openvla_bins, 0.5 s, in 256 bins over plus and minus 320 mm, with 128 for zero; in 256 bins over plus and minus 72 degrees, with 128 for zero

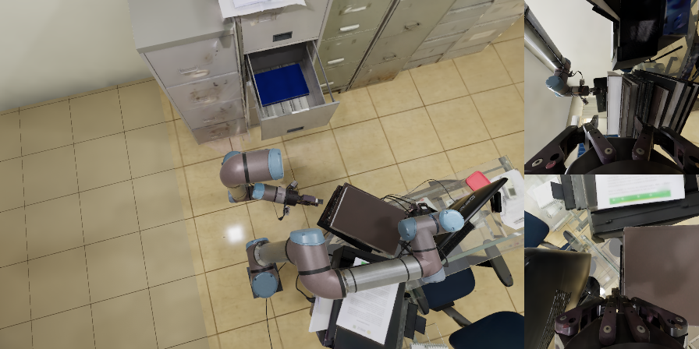R 670 242 1219, 7 27 96, -89 -41 19, 1. L 275 136 1286, 98 19 3, -7 22 97, 76. Camera 2306, 0 -24 -97

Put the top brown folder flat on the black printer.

126 127 130 128 128 128 1 128 128 128 128 128 128 220
